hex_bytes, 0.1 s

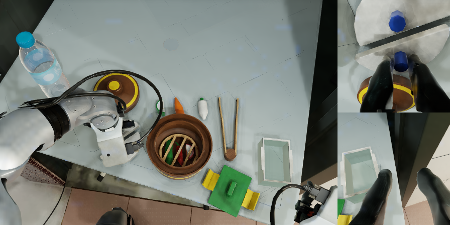R 282 572 112, 41 47 78, 89 0 -46, 26. L -122 644 265, -1 99 16, -97 3 -24, 15. Camera 681, 0 90 44, 100 0 0

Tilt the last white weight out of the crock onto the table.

800800800800800800A208047FC8127FA80A807FFF
